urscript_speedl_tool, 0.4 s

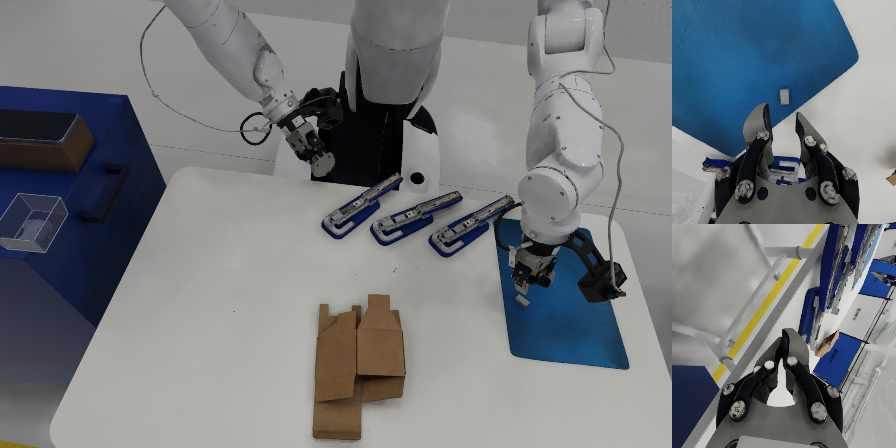R -7 699 654, 57 63 -52, 47 -78 -42, 0. L 361 674 363, 14 98 -15, -76 1 -65, 27. Camera 729, 2 81 59, 100 -3 0

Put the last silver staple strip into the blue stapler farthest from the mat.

speedl(in_tool([0.000, 0.000, 0.000, 0.00, 0.00, 0.00]), a=5) # right
rq_move(255) # right
speedl(in_tool([0.012, -0.007, 0.023, 0.02, 0.01, -0.07]), a=5) # left
rq_move(195) # left
